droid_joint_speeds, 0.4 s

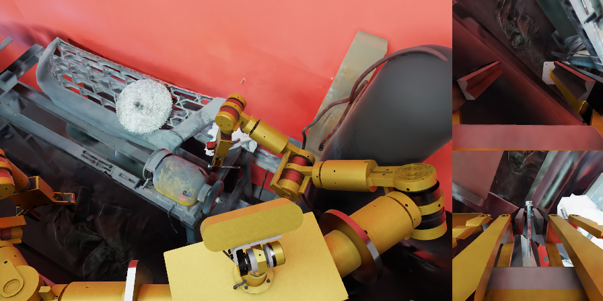R joints -45 114 -113 60 8 -101 156, 473 -50 24, 0 21 -98, 96 -27 -6, 16. L joints 20 44 -58 -113 -91 136 -75, 351 489 189, 2 0 -100, 0 -100 0, 91. Camera -170 87 1255, 49 -14 -86, -27 -96 0

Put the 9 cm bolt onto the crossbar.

[0.09, -0.01, 0.04, 0.11, 0.03, -0.19, 0.01, 0.82, 0.00, 0.00, 0.00, 0.00, 0.00, 0.00, 0.00, 0.00]
